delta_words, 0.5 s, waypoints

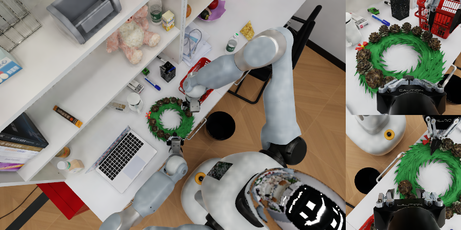R 97 1124 333, 1 100 -8, -100 0 -3, 55. L 12 1189 224, -2 74 67, 100 0 4, 0. Camera 1227, 0 96 27, 100 0 0

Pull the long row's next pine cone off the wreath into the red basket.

R left 1 down 20 away 1 tipaway 0 open 1 L right 1 down 4 near 3 tipaway 0
